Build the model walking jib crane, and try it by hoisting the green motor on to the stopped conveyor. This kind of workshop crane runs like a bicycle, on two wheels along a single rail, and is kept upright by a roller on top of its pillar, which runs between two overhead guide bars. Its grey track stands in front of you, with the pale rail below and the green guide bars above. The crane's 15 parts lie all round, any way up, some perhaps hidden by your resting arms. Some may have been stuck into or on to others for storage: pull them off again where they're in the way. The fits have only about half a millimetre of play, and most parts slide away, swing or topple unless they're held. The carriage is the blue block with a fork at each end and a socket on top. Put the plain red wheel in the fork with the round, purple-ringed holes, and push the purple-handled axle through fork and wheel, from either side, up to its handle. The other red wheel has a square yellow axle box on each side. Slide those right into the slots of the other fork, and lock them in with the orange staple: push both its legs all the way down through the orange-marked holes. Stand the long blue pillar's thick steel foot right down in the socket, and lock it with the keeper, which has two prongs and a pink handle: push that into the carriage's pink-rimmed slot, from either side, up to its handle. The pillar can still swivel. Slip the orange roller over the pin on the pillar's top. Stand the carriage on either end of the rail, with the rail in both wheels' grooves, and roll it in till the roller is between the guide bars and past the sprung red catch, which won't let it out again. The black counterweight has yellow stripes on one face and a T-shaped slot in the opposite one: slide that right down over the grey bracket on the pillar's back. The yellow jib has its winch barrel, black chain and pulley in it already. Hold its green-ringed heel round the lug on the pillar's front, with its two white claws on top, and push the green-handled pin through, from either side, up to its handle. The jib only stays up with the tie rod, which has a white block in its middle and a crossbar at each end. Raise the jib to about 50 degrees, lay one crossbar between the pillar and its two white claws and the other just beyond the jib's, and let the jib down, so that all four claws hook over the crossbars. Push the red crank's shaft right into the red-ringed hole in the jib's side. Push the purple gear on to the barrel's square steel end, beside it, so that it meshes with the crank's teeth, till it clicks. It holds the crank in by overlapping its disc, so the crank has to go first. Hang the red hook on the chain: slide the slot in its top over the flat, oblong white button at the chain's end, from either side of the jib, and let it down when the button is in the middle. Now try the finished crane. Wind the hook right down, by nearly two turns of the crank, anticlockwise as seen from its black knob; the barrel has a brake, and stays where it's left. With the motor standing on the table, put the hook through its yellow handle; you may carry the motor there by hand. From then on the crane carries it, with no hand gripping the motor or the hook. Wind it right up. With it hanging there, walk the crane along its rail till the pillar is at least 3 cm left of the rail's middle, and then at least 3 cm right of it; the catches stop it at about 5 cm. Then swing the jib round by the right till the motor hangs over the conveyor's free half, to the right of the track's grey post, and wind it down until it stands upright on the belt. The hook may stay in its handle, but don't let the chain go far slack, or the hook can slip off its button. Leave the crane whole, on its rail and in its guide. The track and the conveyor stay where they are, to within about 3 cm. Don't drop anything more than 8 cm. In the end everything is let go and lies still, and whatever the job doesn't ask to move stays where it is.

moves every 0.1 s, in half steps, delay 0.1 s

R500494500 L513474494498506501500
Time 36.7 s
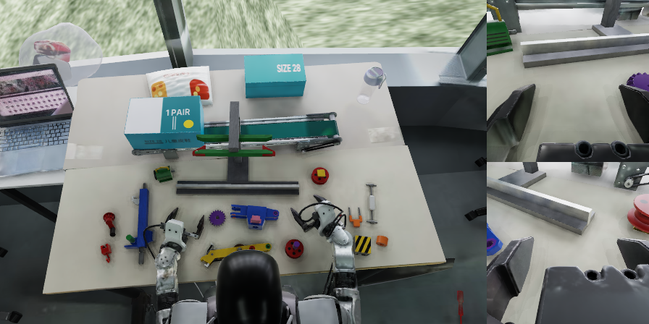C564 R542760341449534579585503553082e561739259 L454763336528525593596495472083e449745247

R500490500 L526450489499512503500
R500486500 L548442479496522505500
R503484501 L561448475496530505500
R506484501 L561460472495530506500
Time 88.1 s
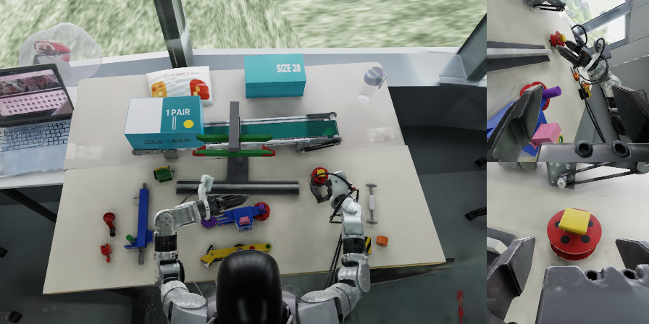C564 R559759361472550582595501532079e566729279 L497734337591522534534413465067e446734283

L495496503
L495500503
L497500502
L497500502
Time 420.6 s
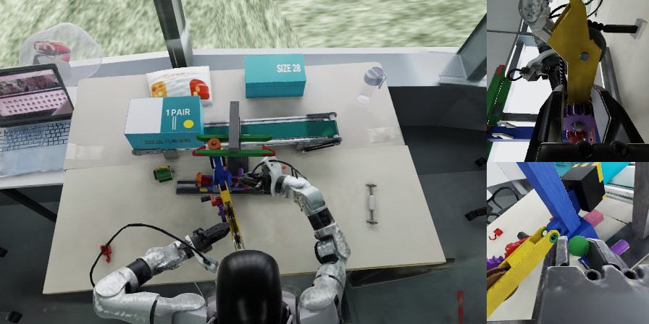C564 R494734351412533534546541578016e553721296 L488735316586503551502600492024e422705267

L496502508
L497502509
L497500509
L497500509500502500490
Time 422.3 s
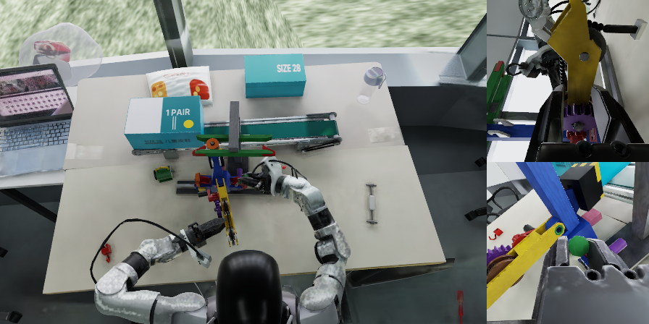C564 R494734351412533534546541578016e553721296 L484735319588503548501600492024e423705269

hold
hold
R501502502489502512490
R502504503480506524490
R503502505473510535490
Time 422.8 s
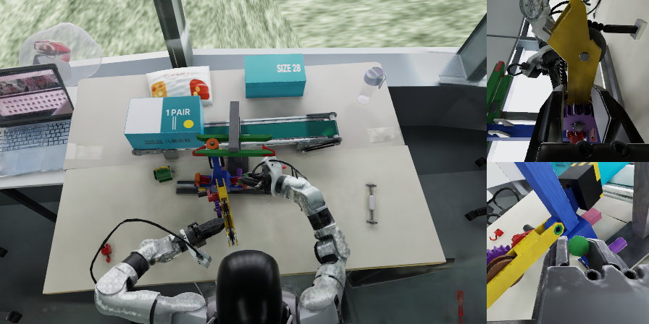C564 R494735351412532534546545577016e553721296 L484735319588503547501600492024e423705269

R502502503471510539490
R502500506471510539490
R502500506473510538490
R503502505473510538490
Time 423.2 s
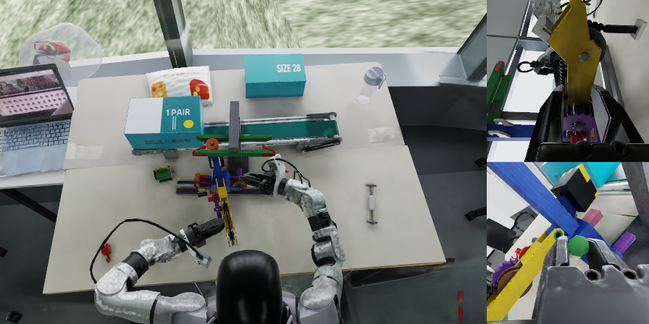C564 R494736352408517536538567564016e551725295 L484735319588503547501600492024e423705269

R505504504473510538490
R503502505473510538490
R503502505471510539490
R503502505472510541490
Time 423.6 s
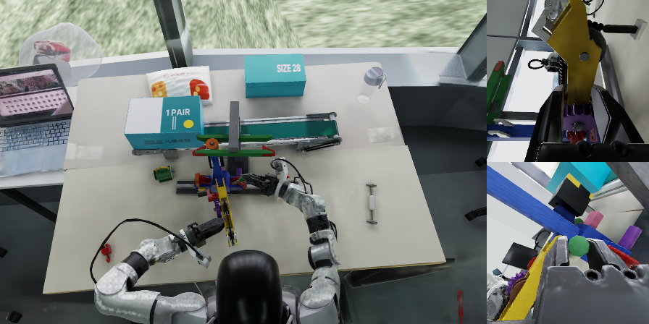C564 R495736354409503541525583549016e548728293 L484735319588503548501600492024e423705269

R503504505472510541490
R503504505473510538490
R505504504473510538490
R498504501477506530490
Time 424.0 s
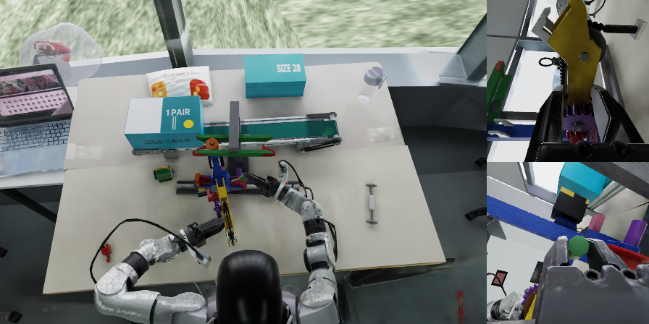C564 R495737355413490548508594534016e546730292 L484735319588503548501600492024e423705269

R489504498483504524490
R483504497486502519490
R483502497489502515490
R491504497491502508490
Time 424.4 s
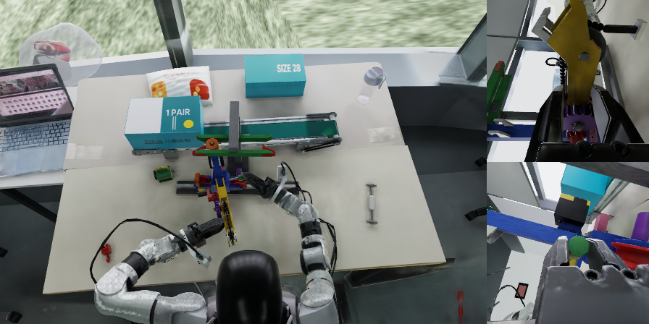C564 R493737355415484551498596527016e544731292 L484735319588503548501600492024e423705269

R495502496496500505490
R497500495
R494500495
R494500495
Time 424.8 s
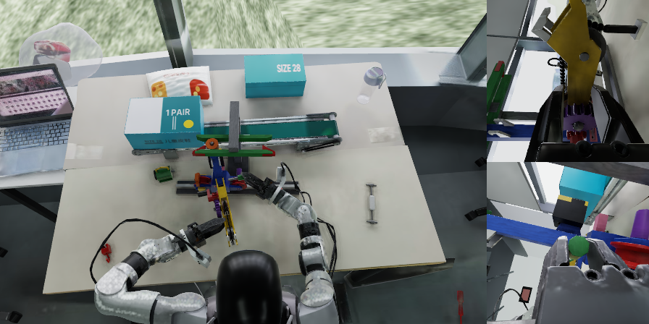C564 R493737355416484552496597525016e543732291 L484735319588503548501600492024e423705269

R494500495
R494500495
R494500495
R494500495
R494500495
R494500495
R494500495
R495500496
R495502496
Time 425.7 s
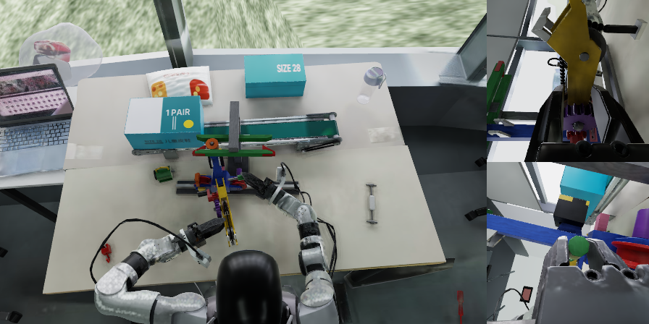C564 R493737355416483552496597525016e543732291 L484735319588503548501600492024e423705269

R495502496
R495502496
R497502495
R498502497
R498500497
hold
R492498496
R487498495
R489500495
R496500498
hold
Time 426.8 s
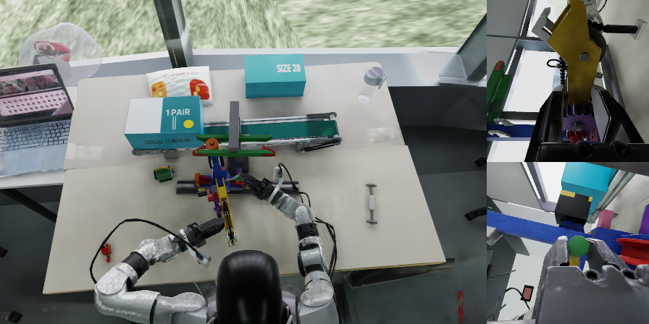C564 R491737354416483551495597525016e542732291 L484735319588503548501600492024e423705269

hold
hold
hold
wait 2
R494500499
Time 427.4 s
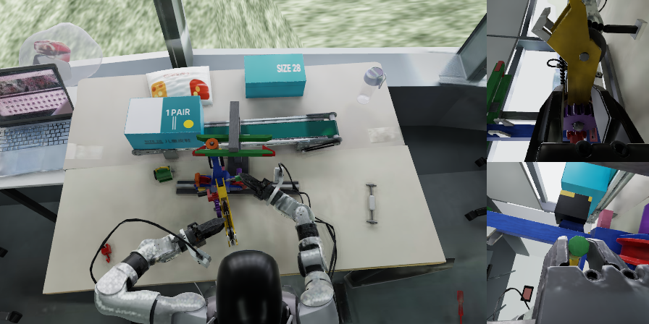C564 R491737354416483552495597525016e542733291 L484735319588503548501600492024e423705269

R492502498
R492502498
R493502497
R492502498
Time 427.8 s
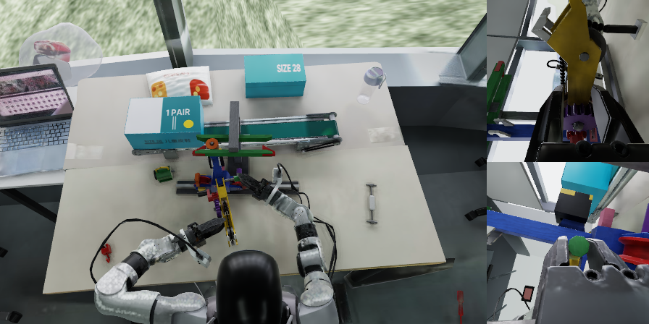C564 R490737354416482552495597525016e542733290 L484735319588503548501600492024e423705269

R491500497
R488500496
R484500494
R487502495
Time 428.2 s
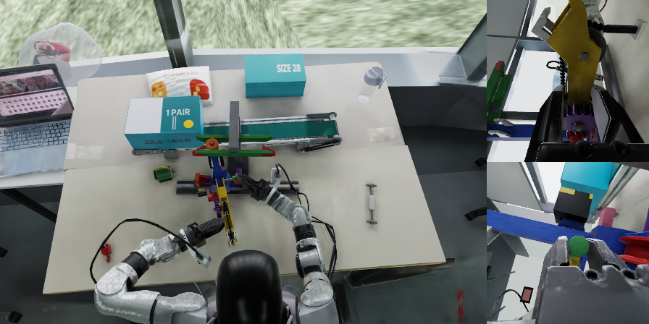C564 R489737354417483552496597525016e541733290 L484735319588503548501600492024e423705269

R484502494
R484502494
R487502495
R483500493
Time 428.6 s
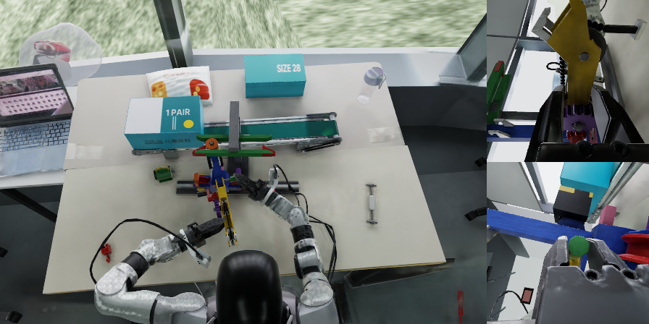C564 R487737354417483553495597524016e540734290 L484735319588503548501600492024e423705269

R479500490
R481500494
R485500496 L502498499
R488500496 L502500496
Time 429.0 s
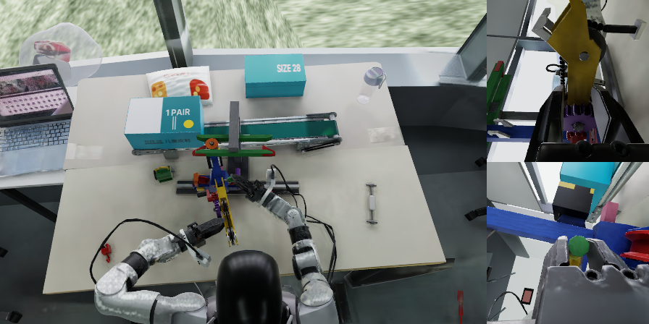C564 R485737353417483553495597524016e539734289 L484735319588503548501600492024e423705269

R489500495 L502502496
R491502494 L502504499
R490500492 L499504503
R490498492 L499504506
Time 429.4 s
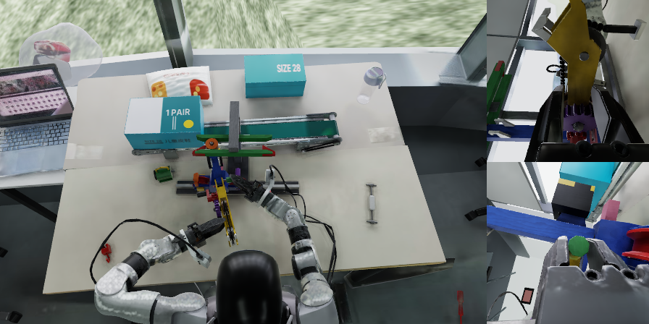C564 R485737353417483553495597524016e538734289 L484735319588503548501600492024e423705269

R490498492 L499500503
R489498495 L501496502
R488498496 L502496499
R486500497 L502494496
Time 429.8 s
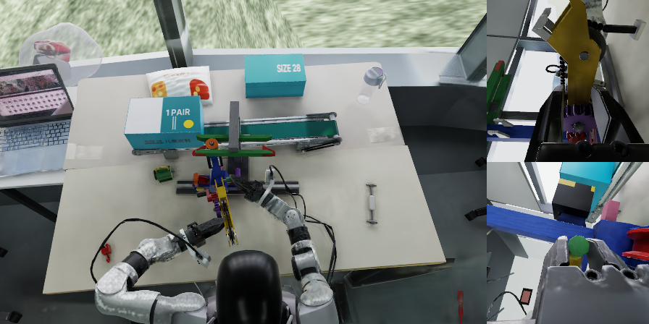C564 R485737353417483553496597525016e538734289 L484735320588503547501600492024e423705269

R486500497 L502496496
R487502495 L504498495
R488502494 L503498498
R487500492 L503500501
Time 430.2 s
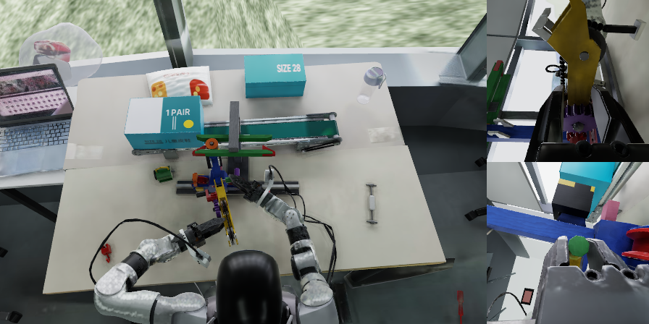C564 R484737353417482553495597524016e538734289 L484735320588504548500600492024e422705269

R487500492
R488500494
R488500494
R488500494
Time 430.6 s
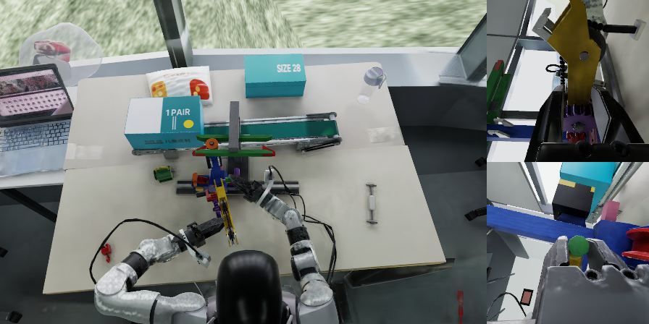C564 R484737353417482554495597525016e538735289 L484735320588503548501600492024e422705269

R488500494
R500500500500500500490 L500500500
hold
hold
R496502498
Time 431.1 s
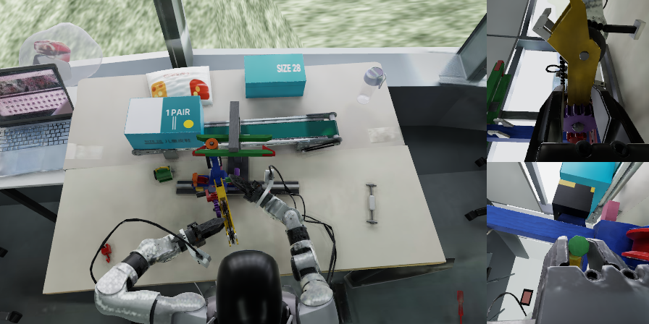C564 R484737353417482554495597525016e538734289 L484735320588503548501600492024e423705269

R496502498499492503490 L502500499
R497502499498486504490 L501500497
R494502499499488503490
R495502496500492500490
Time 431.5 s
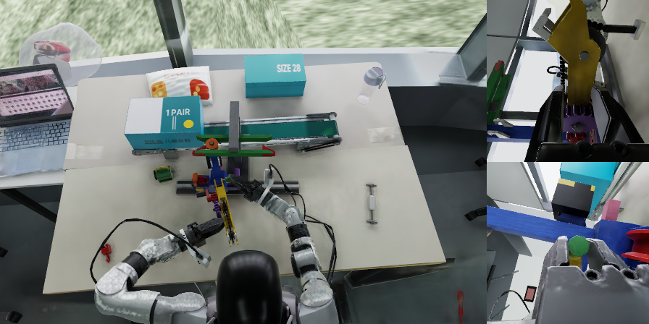C564 R484737353416481551493597523016e538733291 L484735320588503548501600492024e423705269

R493500497 L501500494
R491500497 L501500494
R491500497 L501498497
R489500495 L499496498
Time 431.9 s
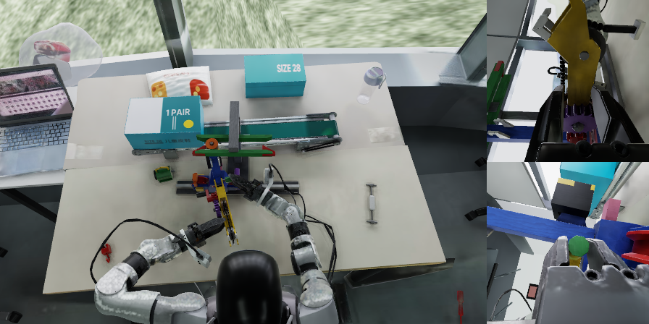C564 R484737353415481550492597523016e538732292 L484735319588503548501600492024e423705269

R487500495 L500498500
R487500495 L498498501
R487500495 L498500501
R485500493 L500502500
R484500494
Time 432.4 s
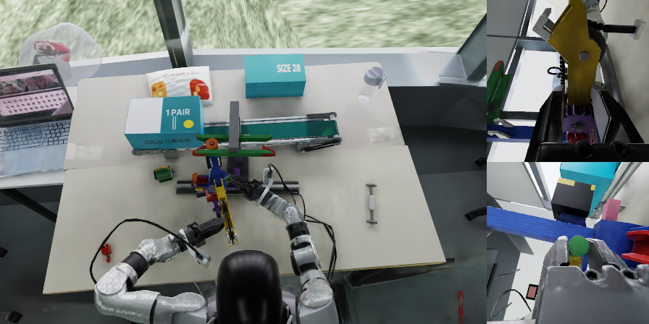C564 R484737353416481550492597523016e538732292 L484735320588503548501600492024e423705269

R483500493 L501502497
R481500494 L502500496
R480500492 L502498496
R480500492 L501498497
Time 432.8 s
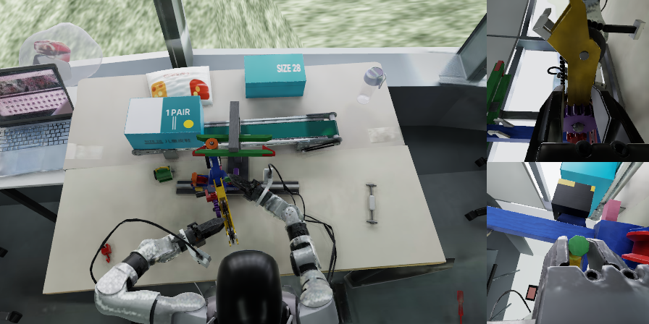C564 R483737354416480551492597524016e537732292 L484735320588503548500600493024e423705269

R480500492 L501496497
R482500491
R500500500500500500490 L500500500500500500490
hold
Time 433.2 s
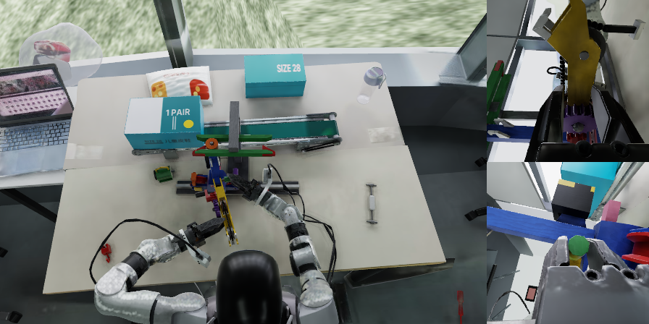C564 R483737354416480551492597524016e537732291 L484735320588504548500600493024e422705269

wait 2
R499502498500498500514
R502502499500498500514
R502500499499498498511
hold
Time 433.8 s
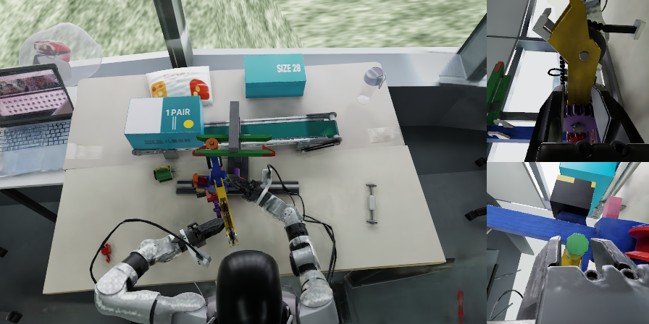C564 R483737353416480550491597523029e537732291 L484735319588503547500600492024e423705269

R502496503
R506498505
R506498505
R506498505
R506498505
R506496505
R503496505
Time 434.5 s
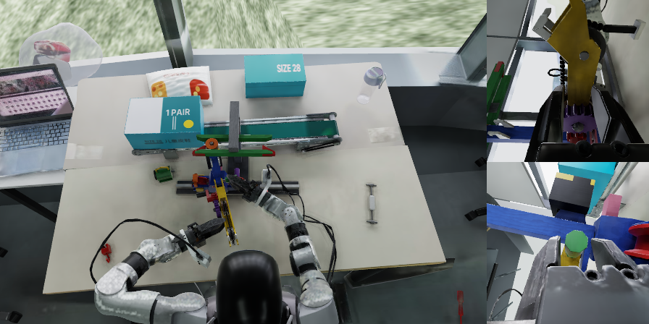C564 R482738353415481549492597522029e537732291 L484735319588503548500600492024e423705269

R503496505
R503496505
R503496505
R503496505
R503496505
R503496505
R503496505
R505496504
R505498504
R502498503
R502498503
R504498502
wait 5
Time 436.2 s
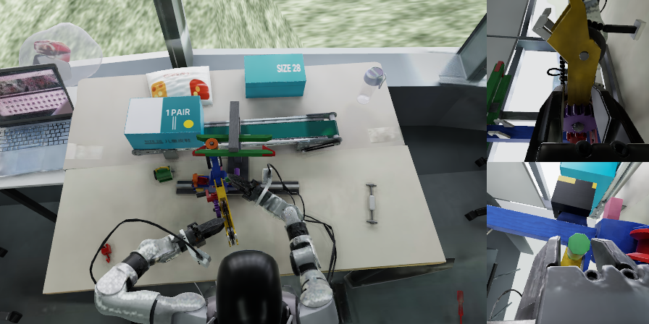C564 R483737353415481550492597523029e538732292 L484735319588503548500600493024e422705269

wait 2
R525498505503500498500 L501500497
R550496512507500495500 L501500494
R546484510518496487470 L499500496
R526478502527494479470
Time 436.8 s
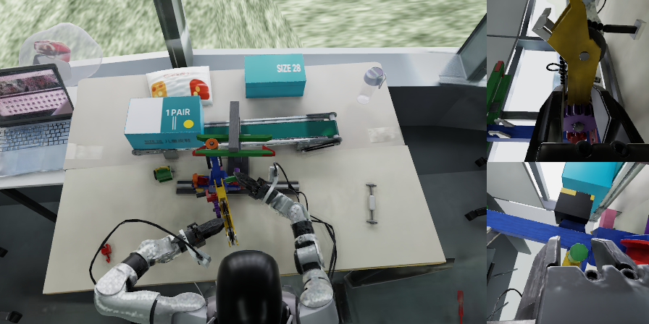C564 R490736355415481550495596528015e541730293 L484735319588503548500600493024e422705269

R508476494534490472485
R502472492537490469500
R499478496537492469500
R499480496537492469500
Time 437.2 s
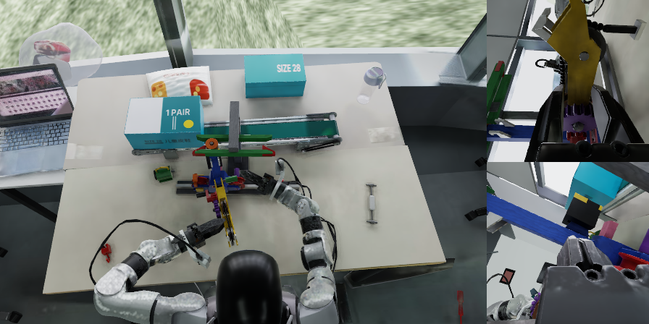C564 R492732355411486543507590544000e545728294 L484735319588503548500600493024e422705269

R499484496537492469500
R502488496537492469500
R501494497537492469500
R503496498537492469500
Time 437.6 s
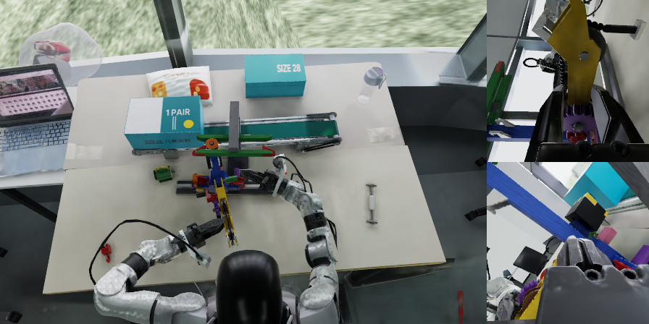C564 R493730354407494537520576562000e548726295 L484735319588503548500600493024e422705269

R503500498537492469500
R504502499537492469500
R504508499538492471500
R506510501538492471500
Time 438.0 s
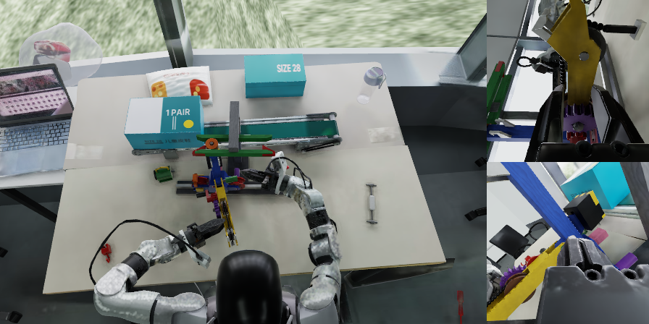C564 R494731354405504532528557577000e550724296 L484735319588503548500600493024e422705269

R506514501537492469500
R506518501537492469500
R506522501537492472500
R506520501532494476500
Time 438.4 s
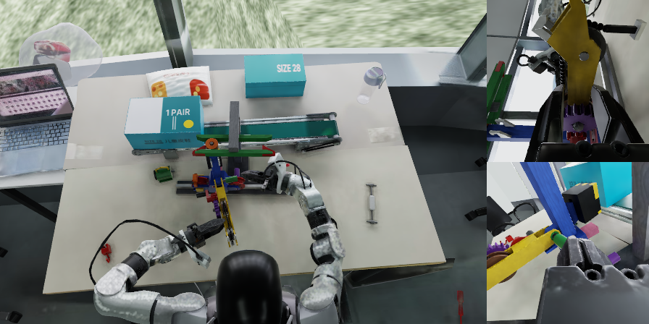C564 R495734354405513529531534589000e551723296 L484735319588503548500600493024e422705269

R508520504525496480500
R508512504517498486500
R504512502514498488500
R498514501515498487500
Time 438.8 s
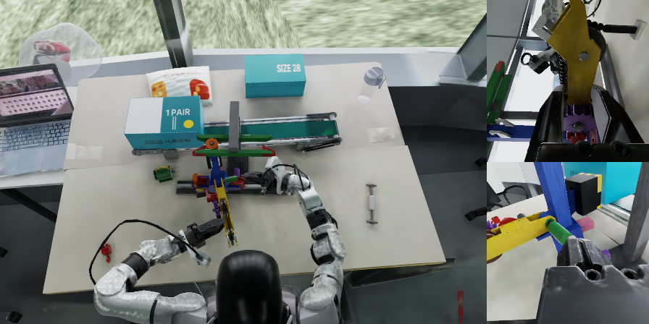C564 R495737354406519528532519593000e551723296 L484735319588503548500600493024e422705269

R496514501517498486500
R496514501515498487500
R497510499512498492500
R500506500505500497500
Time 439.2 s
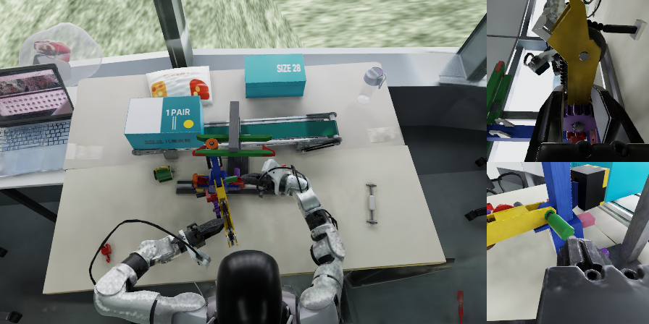C564 R495739354407523528531509595000e551723296 L484735319588503548500600493024e422705269

hold
hold
R502502503
R502502503
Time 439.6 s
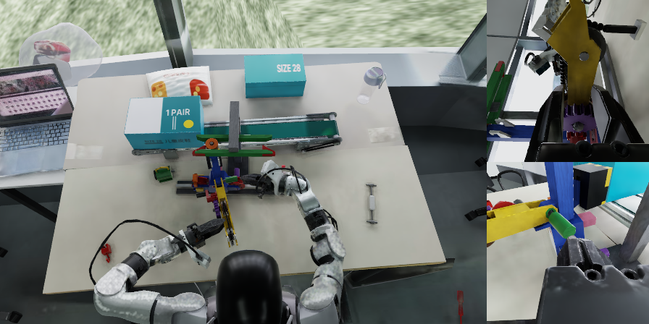C564 R494739353407524528530507595000e551723296 L484735319588503548500600493024e422705269

R502500503
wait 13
R494498499
R492496498
R489494498
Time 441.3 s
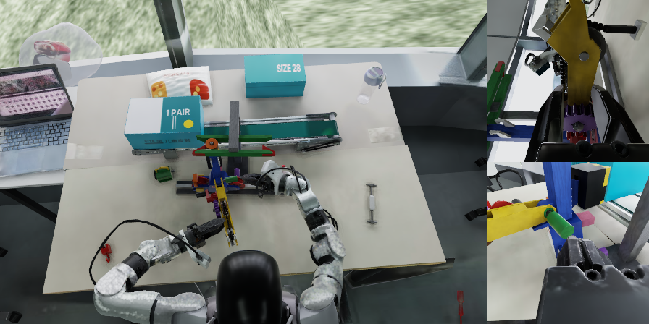C564 R494739354407524529531507595000e550723296 L484735319588503548500600493024e422705269

R489496498
R491498497
R491500497
R491500497
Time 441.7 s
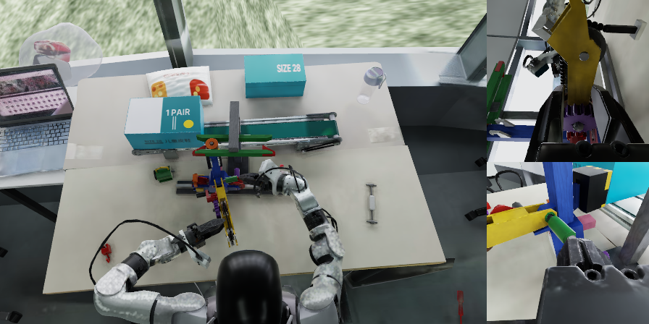C564 R493738354407524529531507595000e550723296 L484735319588503548500600493024e422705269

R491502497
R491502494
R491502494
R490502492 L501502502
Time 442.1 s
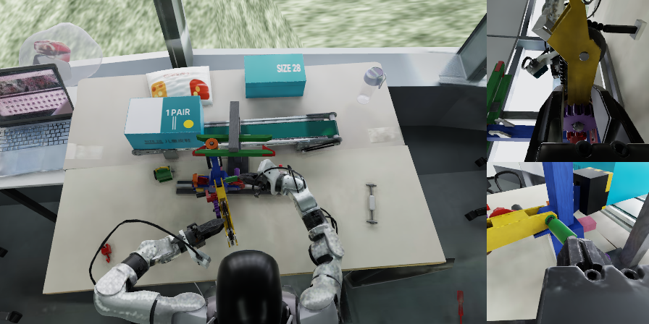C564 R492738354407523530532507594000e550723296 L484735319588504548500600493024e422705269

R491504494
R490504492
R491504494 L501500502
R491502494 L501498502
